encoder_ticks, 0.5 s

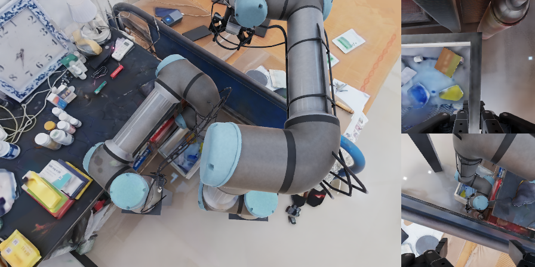R joints 87 -83 86 -90 -83 11, 536 -83 1000, -4 13 -99, 25 96 12, 88. L joints 52 -15 106 -180 -99 92, 453 -13 319, -10 -11 -99, 76 -64 -1, 15. Camera -32 -13 1698, 30 1 -95, 5 -100 1
3034,1101,3031,1021,1108,2173,88,2644,1878,3251,-1,923,3100,15

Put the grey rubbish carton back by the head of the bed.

3034,1101,3031,1021,1108,2173,88,2609,1887,3273,-85,934,2755,0
